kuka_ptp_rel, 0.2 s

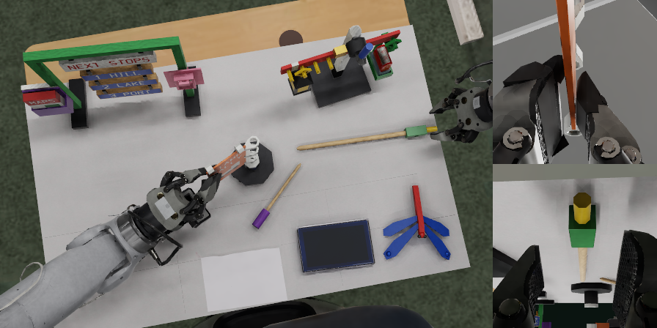R joints -21 -39 -4 -45 89 57 33, 430 -380 45, 2 48 -88, -100 4 0, 43. L joints 37 -51 15 -74 -139 5 -66, 387 54 204, 41 -87 27, 90 43 2, 3. Camera 225 27 1186, 17 -3 -99, -17 -98 0

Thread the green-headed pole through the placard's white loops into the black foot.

R: PTP_REL {A1 0.54, A2 -1.50, A3 -3.67, A4 1.34, A5 3.08, A6 -1.97, A7 -0.09}
R: GRIP(41.6)
L: GRIP(0.0)
